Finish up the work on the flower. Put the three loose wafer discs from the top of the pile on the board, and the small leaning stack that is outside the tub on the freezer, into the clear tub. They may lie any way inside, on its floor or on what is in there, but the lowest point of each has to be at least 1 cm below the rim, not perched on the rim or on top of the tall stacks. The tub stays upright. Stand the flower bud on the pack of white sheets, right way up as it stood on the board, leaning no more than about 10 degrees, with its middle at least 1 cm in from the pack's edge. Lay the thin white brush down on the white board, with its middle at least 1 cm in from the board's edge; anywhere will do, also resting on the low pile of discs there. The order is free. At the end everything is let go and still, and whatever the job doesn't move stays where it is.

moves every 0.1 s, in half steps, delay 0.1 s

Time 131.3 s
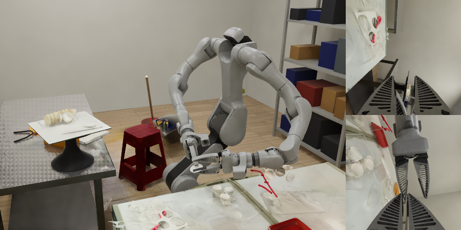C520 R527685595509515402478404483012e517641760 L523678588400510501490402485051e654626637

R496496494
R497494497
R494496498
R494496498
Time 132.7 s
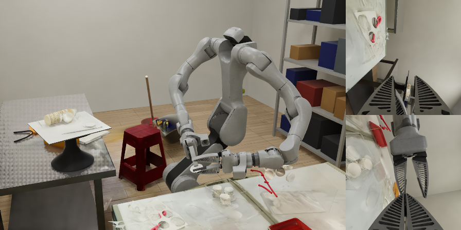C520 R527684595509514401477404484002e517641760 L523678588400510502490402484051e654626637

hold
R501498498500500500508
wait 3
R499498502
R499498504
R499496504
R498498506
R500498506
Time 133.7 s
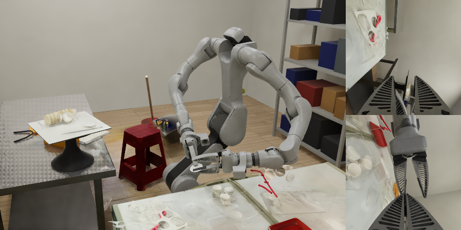C520 R526684595509515401477404484002e517641761 L523678589400509502491402484051e654626637

R500498506 L499502496
R500498506 L500502494
R500500506 L501504492
R500500506 L501504492
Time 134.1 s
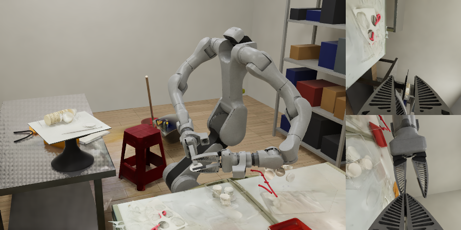C520 R526683596509514401477404484002e516641762 L523678590400509503491402484051e653626637

R500500506 L503504491
R499500508 L503504491
R499502508 L503506491
R500502506 L503506491
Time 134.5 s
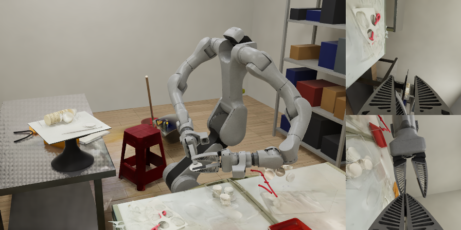C520 R526683597509514401476404484002e516641762 L522677590400509503491402484051e653626637

R501502504 L503506491
L503506491
L503506491
L503506491
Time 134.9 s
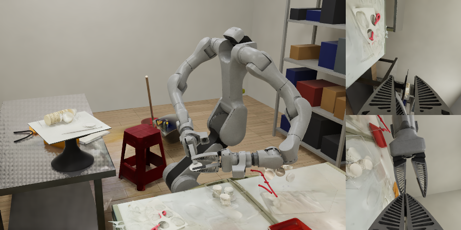C520 R526683597509514401477404484002e516641763 L522677590400509502491402484051e651625635

L503506491
L503506491
L503506491
L503506491
L503506491
L503506491
L503506491
L503506491
R500502500500500500504 L503506491
L503506491
L503506491
L503506491
L503506491
L503506491
L503506492
L503506492
L503506492
L503506492
L503506492
L503506492
L503506492
L503506492
L503506492
L503506492
L503506492
L503506492
L505506493502508501500
L506504494504520501500
R497504501 L504504495504526501500
R491504501 L502502494504526501500
R487504502 L502502494504526501500e390448404
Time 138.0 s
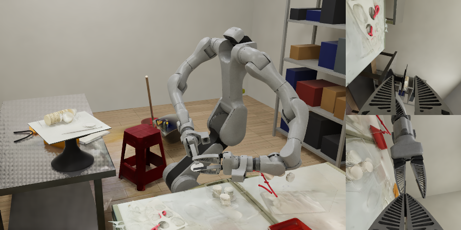C520 R529683597511514402476404484002e516641763 L524678590402505518492402481051e640622624

R483502500 L503500492504528501500e362444404
R483502500 L506498489501520498500e404462441
R481500500 L503494486499510497500e451480472
R477502500 L500498489
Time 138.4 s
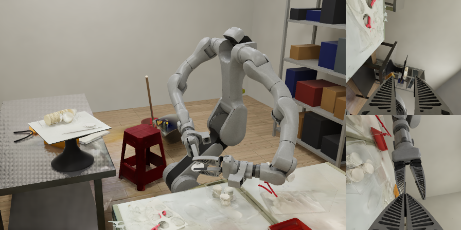C520 R529682597511514402476404484002e516641763 L524677590405503530490403478051e625617613

R477504500 L503502492
R478506501 L503504492
R478506501 L503504492
R478506501 L503504492
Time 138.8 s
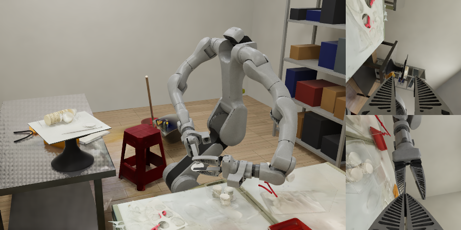C520 R529682597511514402476404484002e516641763 L524677590405503530491403479051e623616612

R478506501 L505504493
R478506501 L505504493
R478506501 L505502493
R480506502 L505504493
R480506502 L505504493
R480506502 L504504495
R480506502 L504504495
R480506502 L504504495
R480506502502504501515 L504504495
R480506502502504501515 L504504495
R485504501500502500510 L503502499
R494500498
L501502503
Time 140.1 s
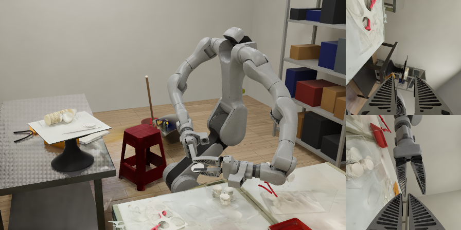C520 R526684598509514401477404484014e516641763 L524677588404503529491402480051e623616612

R503496499 L503504503
L501502503
hold
hold
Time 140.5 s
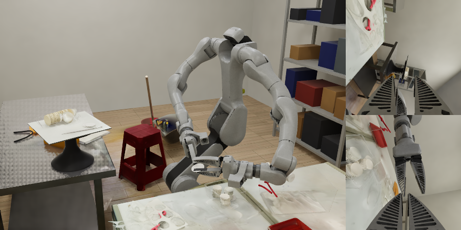C520 R526683598509514401476404484014e516641763 L524678589405504530490403480051e627616613

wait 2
R500500500 L501498503499490497500
R501498498500498500500 L503496503495482496500
R501496498 L514506514498478495500e616506560
R501498498500496500500 L519510513499480496500e595496551
L519512511499482496500
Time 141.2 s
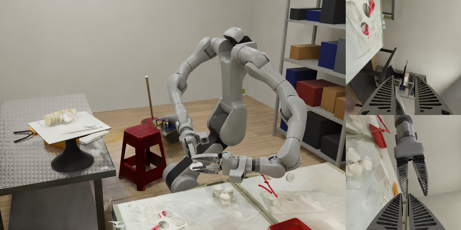C520 R527682597511513401476404484015e516641762 L524676589402507518490402483051e641617621

R497500497 L511502504499484497500
R499498497 L508500503499484497500
R499498497500498500500 L507496498498484499500
R499498497 L507496498498484499500
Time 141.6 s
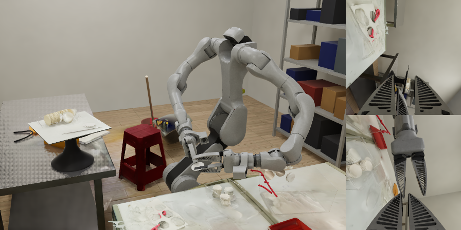C520 R527682597512513402476404484015e515640762 L525677590401509508489402484051e652617629

R499498497 L505494498500486500500
R501498498500498500500 L503494497500486500500
R501498498 L504492495498484499500
R499498497500498500500 L506490496498484499500
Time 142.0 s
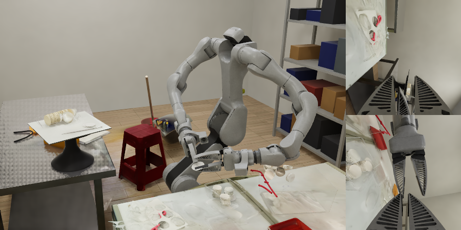C520 R527682597513513402476404484015e515640761 L525677591401511499489402486051e659618636

R501496498 L506492496498484499500
R501496498498496499500 L506492496498482499500
L504492495500484500500
L505494493499490502500e512496515
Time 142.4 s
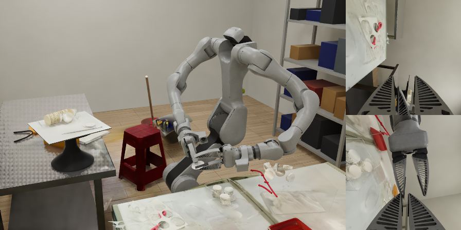C520 R527682597514513402477404484015e515640761 L526676591401513489489402487051e663618643

L503496492
L501498496
hold
L501496498
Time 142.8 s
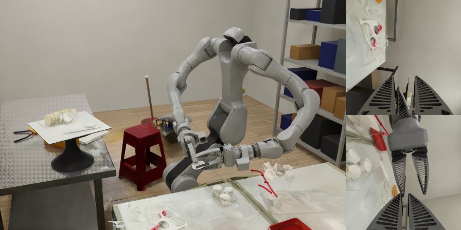C520 R527682596515513402476404484015e515640761 L526676591402512488490401487051e664618645

hold
hold
hold
hold
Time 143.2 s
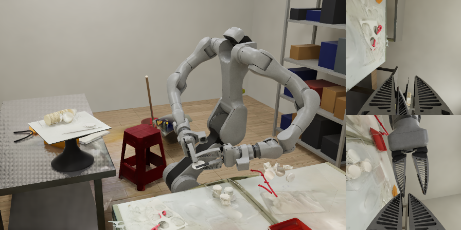C520 R527681596515513402476404484015e515640761 L526675590402512487490401487051e665618645

hold
R500500500500500500495
R500502500500500500495
R500502500500500500495
hold
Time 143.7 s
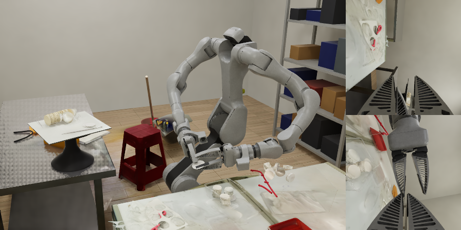C520 R526682596515513402476404484009e515640760 L526675590402512487490401487051e665618645

R502502501500500500495
R502502501500500500495
hold
hold
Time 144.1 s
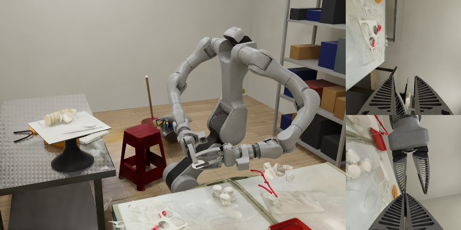C520 R526682596515513402476404484002e515640761 L526675590401511487491401487051e665618645

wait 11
R499500502
R501498504
R500498506
R500498506
R500498506 L499502496
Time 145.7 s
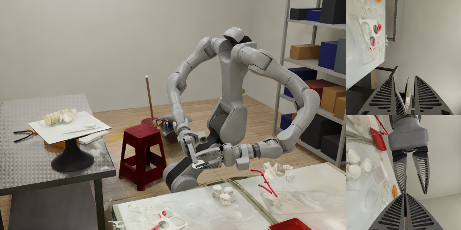C520 R526682597514513402476404484002e515640761 L526675591401511488490401486051e665618645

R500498506 L500502494
R498498506 L501500492
R498496506 L501500490
R499496504 L501500490
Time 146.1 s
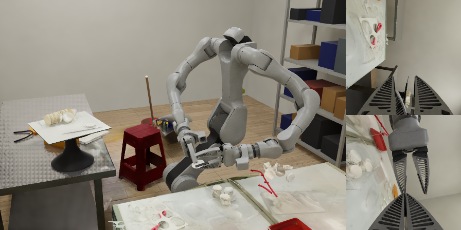C520 R526682598514513402476404484002e514640762 L526675592401511488490401486051e665618645

R499498504 L502500488
R499498504 L503500486
R498496506 L503500486
R499496508 L503500486
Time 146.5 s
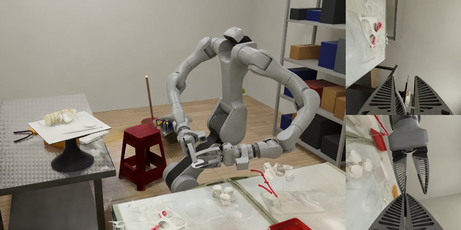C520 R526682599514513402476404484002e514640763 L526675593401511489490401486051e665618645

R498498506 L503502484
L504502482
L505502480
L505502480
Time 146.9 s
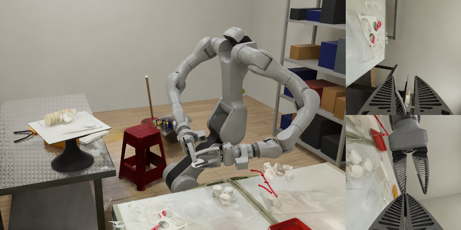C520 R526681599514513402476404484002e514640764 L526675593401511489491401486051e665618647

L505502480
L505502480
L505502480
L505502480
L504502482
L504502482
L505502480
L505502480
L504502482
L504502482
L505502480
L505502480
L504502482
L504502482
L505502480
L505502480
L504502482
L504502482
L505502480
L505502480
L504502482
L504502482
L504502482
L504502482
L504502482
L504502482
L504502482
L504502482
L504502482
L504502482
L501504479497488497500
L499504478493478495500
R504498501 L501502479491472495500
R508496501 L502502477491470495500
R513494500 L504502476494480498500
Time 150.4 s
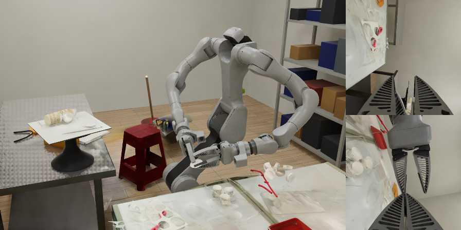C520 R523682599512513402477404484002e513639764 L524675593404513475490401488051e667620653

R517492500 L506500477496490499500
R519492500 L506500477496494499500
R519492500 L505500479496496499500
R519492500 L505500479
R519492500 L505500479
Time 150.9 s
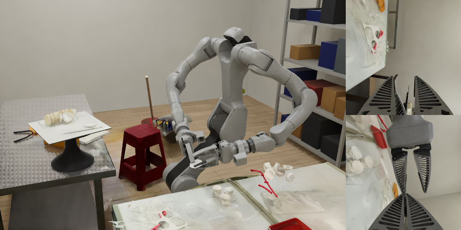C520 R524682599513513402477404484002e513639764 L525675592405513473490401487051e668622657

R520490503 L500500500500500500500
R516492502 L500500500
R516492502 L511498498
R517492500 L510496497
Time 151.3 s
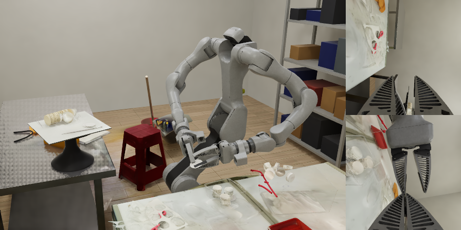C520 R524682599513513402477404484002e513639764 L525675593405513473490401487051e668622657

R513492500 L505498498
R509492499 L501498496
R509494499 L501498496
R506494502 L501498496
R503496503 L501498496
R501496504 L501498496
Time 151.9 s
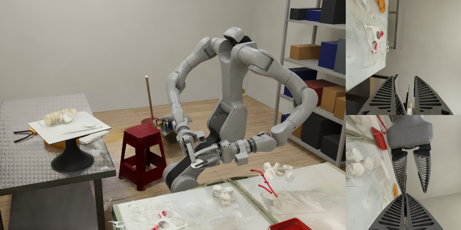C520 R525682600514513402477404484002e513639764 L526675593405513473490401487051e668621657

R499496504 L501498496
R497498503 L502498494
R497500503 L503498492
R497500503 L503498492
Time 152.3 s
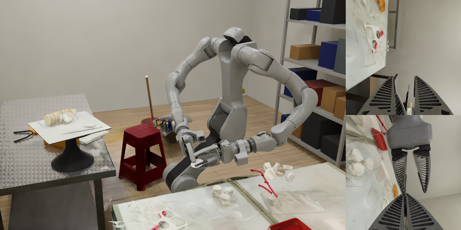C520 R525682600514513402477404484002e513639764 L525675594404513474490401487051e668621657

R497500503501500496500 L503498492
R496500505503500492500 L503498492
R495500507503500491500 L503498492
R494498506503502491500 L501496490
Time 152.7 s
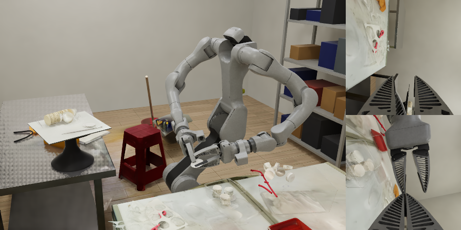C520 R525682601515513402473405483002e513639765 L525676594404514474489401487051e668621657

R494498504502502494500 L502496488
R495498502494502500500 L505498487
R496498501486504504500 L505498485
R496502501486502510500 L505500485
